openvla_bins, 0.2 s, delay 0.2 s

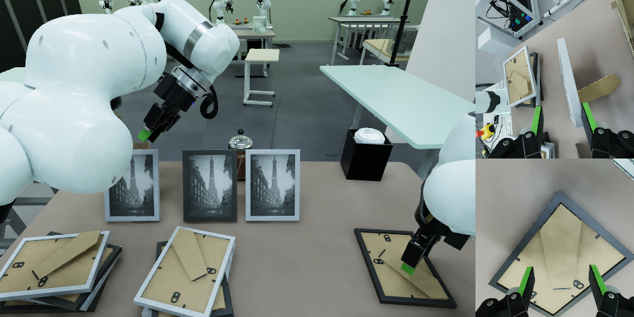R 389 223 599, 1 84 54, -80 33 -51, 72. L -240 -57 730, -64 76 8, 11 -1 99, 52. Camera 565, 0 -84 -54

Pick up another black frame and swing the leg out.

128 132 131 128 128 129 206 128 128 128 128 128 128 150
